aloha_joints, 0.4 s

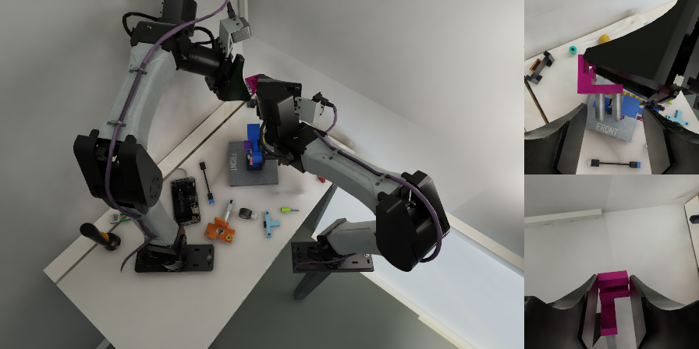R joints 37 70 46 6 40 101, 364 -30 259, 97 -6 -23, -23 0 -97, 32. L joints -11 94 99 -61 50 37, 333 22 282, 20 -82 -54, -92 -34 18, 58. Camera -192 -8 837, 47 -2 -88, -2 -100 1
[-0.191, 1.634, 1.719, -1.071, 0.873, 0.645, 0.67, 0.653, 1.217, 0.800, 0.112, 0.694, 1.761, 0.37]

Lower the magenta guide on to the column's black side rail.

[-0.210, 1.633, 1.680, -0.984, 0.839, 0.596, 0.67, 0.653, 1.217, 0.800, 0.112, 0.694, 1.761, 0.20]
